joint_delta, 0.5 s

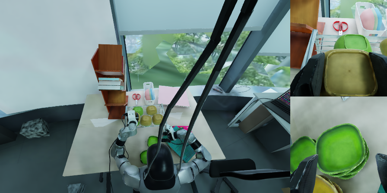R joints -42 -63 20 -14 71 56 39, 266 -66 130, 17 84 -52, 85 -39 -36, 63. L joints -63 43 -8 -12 -99 58 71, 411 134 253, 94 -1 -33, 1 -100 5, 48. Camera -115 66 1021, 67 -3 -74, -6 -100 -1

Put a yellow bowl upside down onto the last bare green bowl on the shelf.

R477495508509492516506501 L501492502508507531514457
